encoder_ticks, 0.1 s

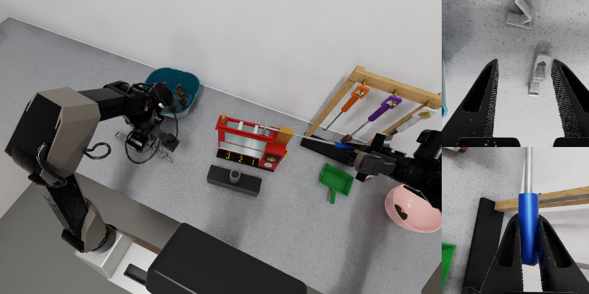R joints 0 119 -101 25 46 -98, 493 -204 208, 39 75 -53, 72 11 69, 15. L joints -6 107 -76 49 13 87, 317 349 118, 7 21 -97, -100 7 -6, 42. Camera 128 4 727, 38 18 -91, 42 -91 0
2052,3404,897,2328,2569,933,15,1976,3263,1189,2604,2195,3039,42

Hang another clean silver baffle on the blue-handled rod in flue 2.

2052,3404,897,2328,2569,933,0,1996,3257,1275,2526,2248,3068,42
